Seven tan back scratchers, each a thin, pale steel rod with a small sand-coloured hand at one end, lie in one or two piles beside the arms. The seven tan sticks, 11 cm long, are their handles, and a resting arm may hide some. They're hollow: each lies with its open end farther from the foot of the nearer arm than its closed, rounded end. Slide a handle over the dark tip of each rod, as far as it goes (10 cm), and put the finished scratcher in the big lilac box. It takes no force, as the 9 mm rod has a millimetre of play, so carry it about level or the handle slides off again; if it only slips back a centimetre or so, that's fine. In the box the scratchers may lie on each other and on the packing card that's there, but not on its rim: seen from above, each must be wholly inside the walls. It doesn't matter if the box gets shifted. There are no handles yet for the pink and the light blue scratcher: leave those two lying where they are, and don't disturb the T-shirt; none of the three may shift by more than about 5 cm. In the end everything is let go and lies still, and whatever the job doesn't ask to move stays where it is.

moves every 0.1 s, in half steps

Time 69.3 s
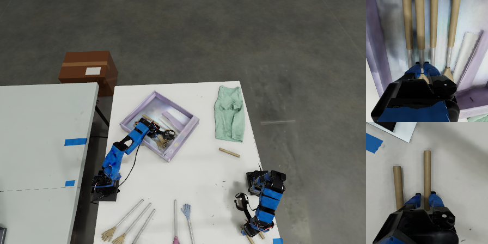C562 R566726241493598481587516547016 L469721350513598515444519419015

R493504505508506497480 L498500498500502500512
R494500501506504497488 L498500498
R494490501504506497488 L497492496
R494480501500508500488 L497482496
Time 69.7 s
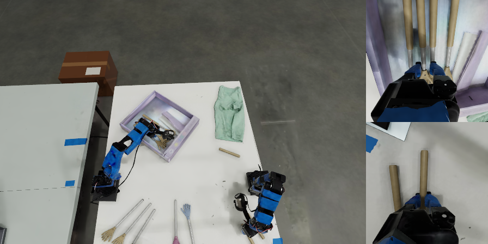C562 R565726242493599485588513546012 L468720350513598515444519419022

R477462508500522498490 L514468484498508500500
R460450515502538498490 L528456473500512500500
R435446527503562495490 L551460449500520500500
R418450544509580492490 L565468429498528500500
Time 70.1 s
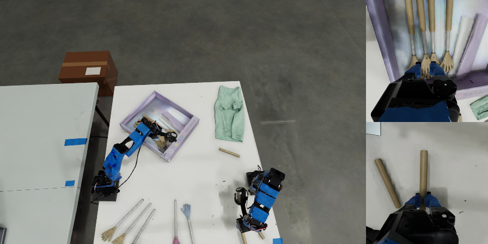C562 R556718248494600493599506515012 L474712343513598512437518424022

R412454557507588493490 L570472410498536500500
R414458569507592493490 L571478399500538498500
R425474585508594489490 L561490387498540502500
R430486592506596489490 L549494379497540505500
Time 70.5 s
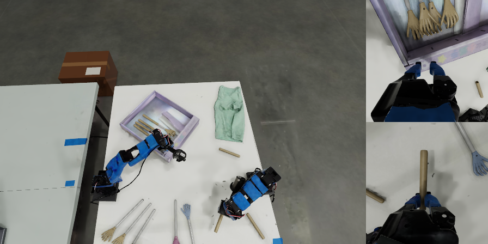C562 R539710263498600500587501451012 L488708323518598509421520442022

R444492604506598489490 L536498373497542507500
R453496611506598487490 L525504368497542509500
R469498608506592487490 L511504369497542509500
R480498604504584487490 L501504368498542511500
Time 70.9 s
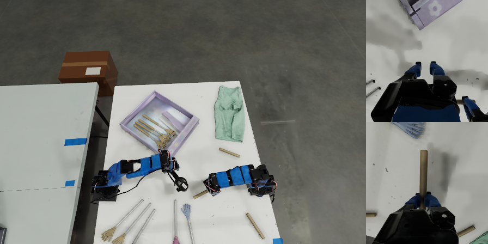C562 R530710285509600501537498407012 L493708297515599502407515466022

R492498576503560491490 L487504370500542510500
R496498549501540496490 L480502374501542508500
R505504521501520492490 L466502378501542508500
R511510506500506488490 L455504382501542508500
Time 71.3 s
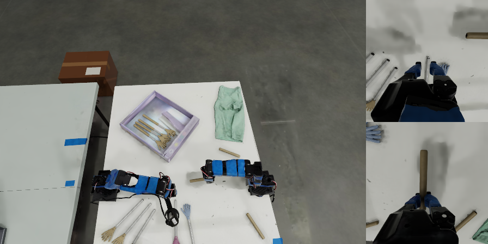C562 R529711294513599499513498401012 L489707272511599498401511493022

R506512501499502492490 L443504388503542508500
R496510503 L438504392503542506500
R498506500 L429504400503542506500
R498500500 L422504407505542505500
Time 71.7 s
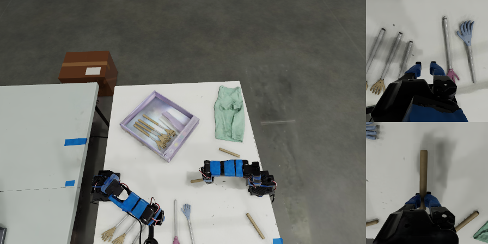C562 R530713294517598499513497401012 L476708251507600497403508521022

L418506420505540505500
L416510429505538505500
L427530447505532505500
L439546461505526503500
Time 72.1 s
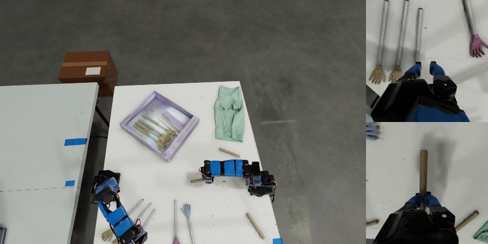C562 R530713294517599499513497401012 L462711238504600498410505543022

L452560481507518505500
L462568490507514505500
L473552498507508505500
L482534499507506503500
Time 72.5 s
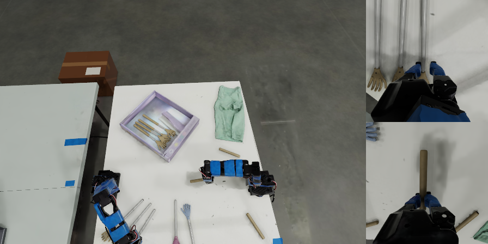C562 R530713294516599499513497401012 L456721235503600499413504549022

L488518500505504503500
L490512502505504503500
L492508501
L492506501
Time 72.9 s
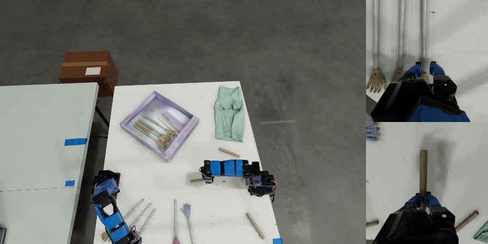C562 R530713294516599499513497401012 L456722235503600499413503550022

L492506501
L492506501
L496506503
hold
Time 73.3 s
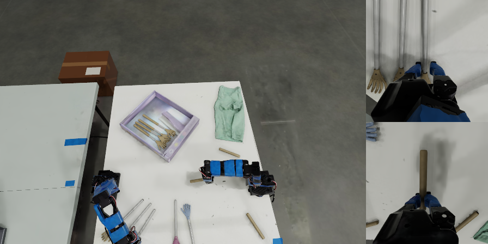C562 R530713294516599499512497401012 L455723235503600500414502551022

hold
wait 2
L498514500
L498528500
L496528503
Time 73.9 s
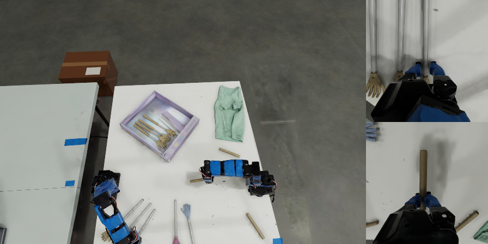C562 R530713294516599499512497401012 L455726235503600500414502551022

L497522505
L503512504
L507508505502496502500
L507510507504494501478
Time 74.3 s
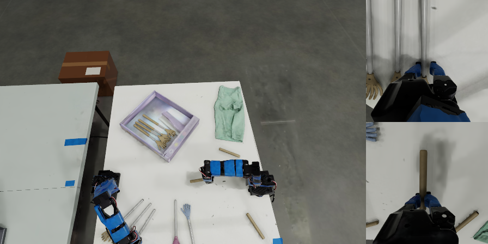C562 R530713294516599499512497401012 L456727234504600498414505551017

L503510508507498503478
L503506506507498503488
L506502501502498502492
L508492499500500500492
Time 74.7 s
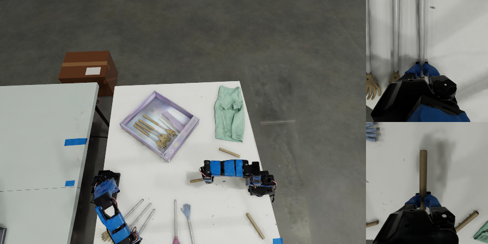C562 R530713294516599499512497401012 L456727234503600499414503551008

L508480501500500500492
L518468513500506500492
L530456522498514498492
L548460547498524502492
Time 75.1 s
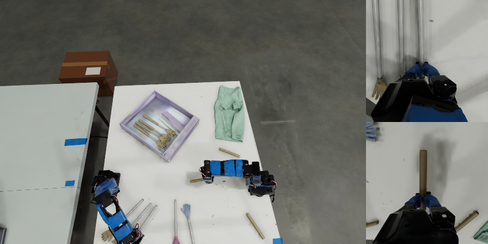C562 R530713294516599499512497401012 L459723239500600503420498559008

L558472572501536506492
L560484594501540508492
L557492604500542510492
L546494608495542509492
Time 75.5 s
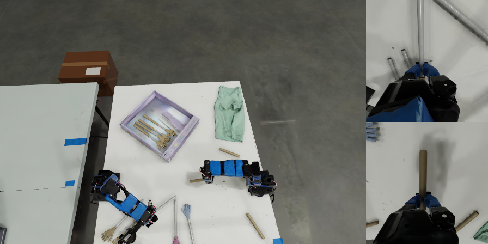C562 R530713294516599499512497401012 L470720257495600504446493584008

L536494608493544509492
L523494602493538509492
L515492593491532508492
L507494566493522505492
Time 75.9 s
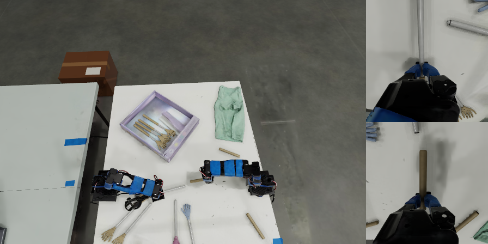C562 R530713294516599499512497401012 L474720277489599502475495597008

L505494544494512501492
L511492520497506492492
L519488507497498484492
L514490502498498488492
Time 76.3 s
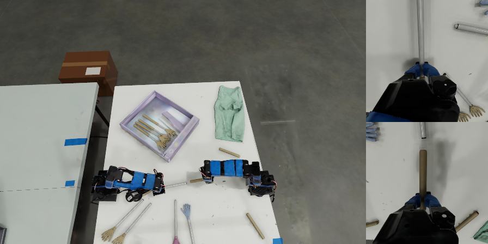C562 R530713294516599499512497401012 L475719280491600501479497598008

L507492503499498494492
L505494503
L505494503
L505496503
L505496503
L504496501
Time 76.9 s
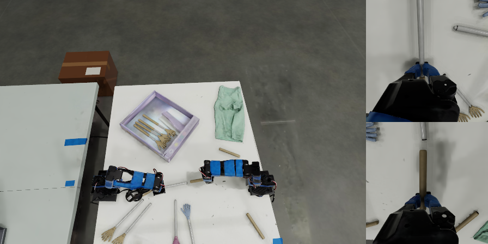C562 R530713294516599499512497401012 L475719281492600501479497598008

L502496502
hold
hold
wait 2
R496506501501500504490
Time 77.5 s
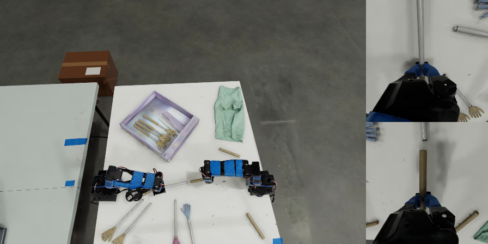C562 R529713294516599499512497401012 L475719281493600501479498598008

R494514501501502506490
R492516501501502508490
R494516501501502506490
R494512501501498504490
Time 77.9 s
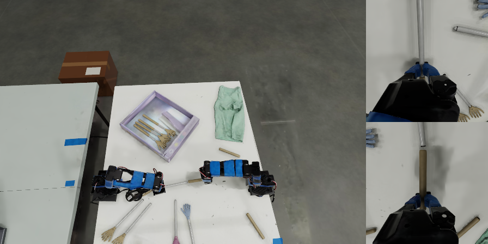C562 R527715294511599499512498401012 L475719281493600501479498598008

R492508501499492506490
R492508501499492506490
R492508501499494506490
R494510499
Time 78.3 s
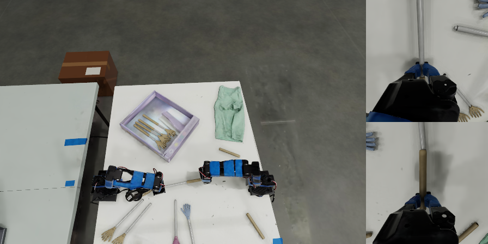C562 R526716294507600500514499401012 L475719281492600501479497598008

R494512499
R494514499
R496514499500496500490
R494504499501496504490
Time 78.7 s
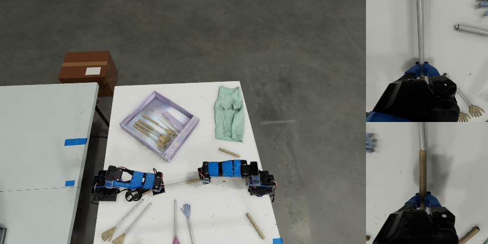C562 R525719294506600500515499401012 L475719281491600501479497598008

R492494499501496506490
R494498501500494512490
R494502501501492520490
R498506502502492522490
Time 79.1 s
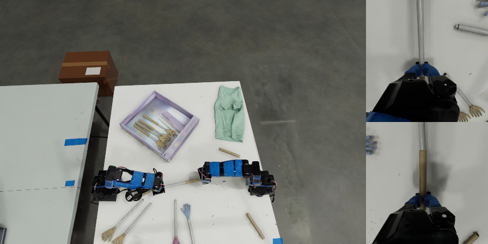C562 R524720295498600500518501402012 L475719281491600501479497598008

R498508502502492524490
R500502502504492522490 L504500499499500496492
R502496502503492520490 L508502501499500492492
R502492502503496520490 L511500502498500490492
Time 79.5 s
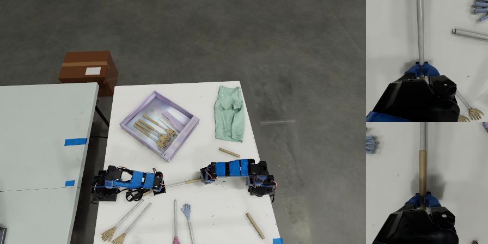C562 R524721295483599502522505403012 L477718281497600500478499598008

R506492501503498516490 L511500502498500488492
R499492496501498508490 L509500503498500490492
R492494491500500500490 L507500503499500492492
R495496493 L505500503
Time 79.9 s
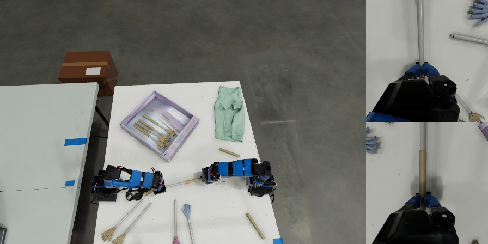C562 R524720295480598502521506403012 L478719281503600500479501598008

R493494495
R493496495
R493496495
R493494495
R495494495
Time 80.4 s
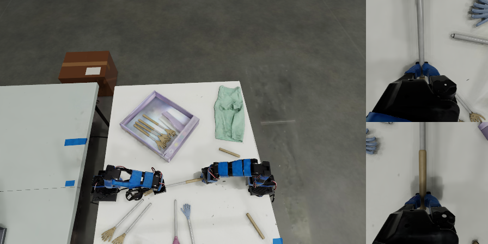C562 R524720295480598502521506402012 L478719281503600500479501598008

R495496497
hold
hold
R491502495 L506504501500500502492
R481506495500498498490 L511510504501500504492
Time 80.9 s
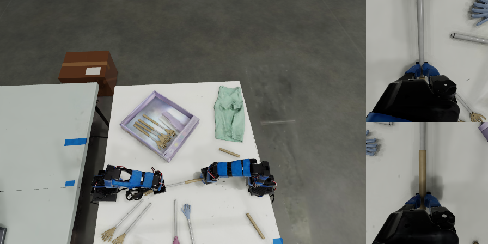C562 R523720295480598502521506402012 L478719281502600500480501598008

R475508494499498496490 L517514505
R470510493499498492490 L523514506
R472510492498500490490 L521516507
R477512496498500490490 L519518505
